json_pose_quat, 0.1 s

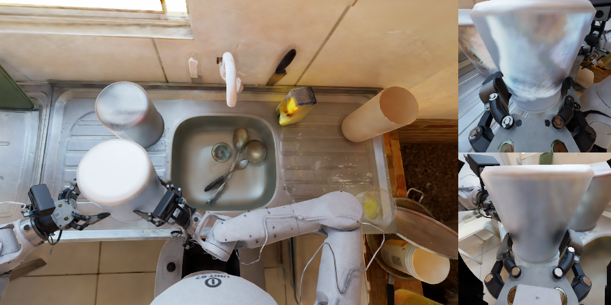R 322 185 150, 49 87 -6, 85 -49 -20, 105. L 319 304 159, 52 -84 -16, -83 -54 15, 104. Camera 284 9 866, 21 -8 -97, -2 -100 8
{"right": {"position": [0.322, 0.185, 0.150], "rotation": [0.402, -0.662, -0.304, -0.555], "gripper": 0.105}, "left": {"position": [0.319, 0.304, 0.159], "rotation": [0.357, 0.692, -0.318, 0.541], "gripper": 0.104}}

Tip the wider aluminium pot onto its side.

{"right": {"position": [0.318, 0.182, 0.172], "rotation": [0.457, -0.696, -0.250, -0.495], "gripper": 0.098}, "left": {"position": [0.315, 0.296, 0.187], "rotation": [0.364, 0.748, -0.301, 0.466], "gripper": 0.098}}
